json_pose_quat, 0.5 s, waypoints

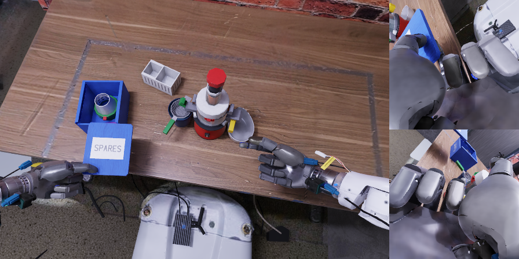R 398 -94 206, 5 98 19, -8 -18 98, 53, tips -57 -132 233, -55 -195 234, -20 -138 138, 3 -141 131, 16 -149 122. L 294 268 143, 14 -99 -9, 6 9 -99, 6, tips -64 163 207, -63 176 209, -36 150 119, -14 155 117, 2 161 108. Camera 187 0 810, 36 6 -93, 17 -99 0
{"right": {"position": [0.398, -0.094, 0.206], "rotation": [0.045, -0.006, 0.637, 0.769], "gripper": 0.053, "thumb": [-0.057, -0.132, 0.233], "index": [-0.055, -0.195, 0.234], "middle": [-0.020, -0.138, 0.138], "ring": [0.003, -0.141, 0.131], "little": [0.016, -0.149, 0.122]}, "left": {"position": [0.294, 0.268, 0.143], "rotation": [0.070, -0.026, 0.736, -0.672], "gripper": 0.006, "thumb": [-0.064, 0.163, 0.207], "index": [-0.063, 0.176, 0.209], "middle": [-0.036, 0.150, 0.119], "ring": [-0.014, 0.155, 0.117], "little": [0.002, 0.161, 0.108]}}

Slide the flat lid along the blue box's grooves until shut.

{"right": {"position": [0.417, -0.155, 0.204], "rotation": [0.048, 0.000, 0.639, 0.768], "gripper": 0.068, "thumb": [-0.059, -0.127, 0.233], "index": [-0.057, -0.201, 0.235]}, "left": {"position": [0.276, 0.311, 0.105], "rotation": [0.062, -0.049, 0.719, -0.691], "gripper": 0.000, "index": [-0.063, 0.176, 0.208]}}
